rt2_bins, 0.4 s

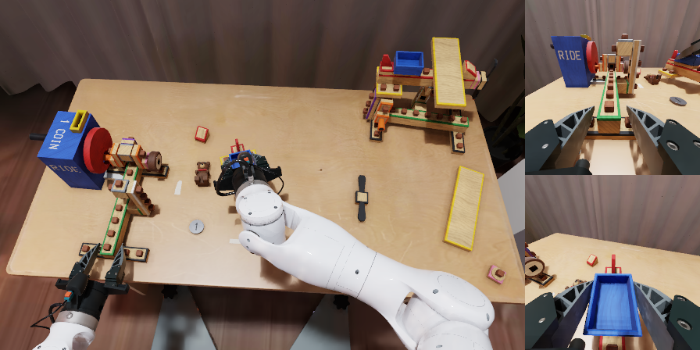R 530 35 104, 82 27 -50, 31 -95 0, 51. L 307 318 41, 96 -1 -26, -1 -100 0, 49. Camera 105 -46 829, 47 3 -88, 7 -100 0

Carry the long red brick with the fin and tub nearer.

0 125 129 126 128 126 128 222 128 128 128 128 128 128 98
